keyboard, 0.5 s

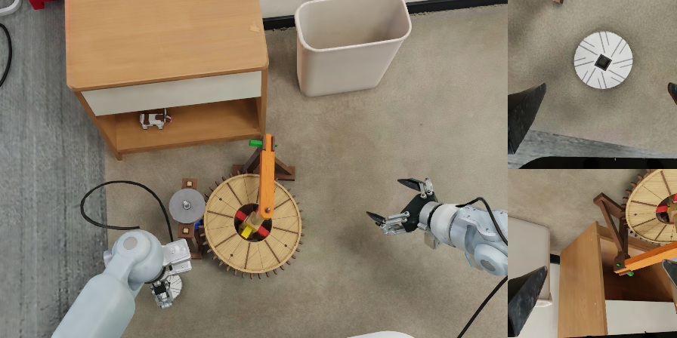R 270 1148 348, -51 70 50, -71 -1 -71, 99. L -214 1354 205, 0 100 0, 33 0 -94, 100. Camera 1443, 0 94 34, 100 0 0

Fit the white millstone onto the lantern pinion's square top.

R> d18 f1 w2 L> a1
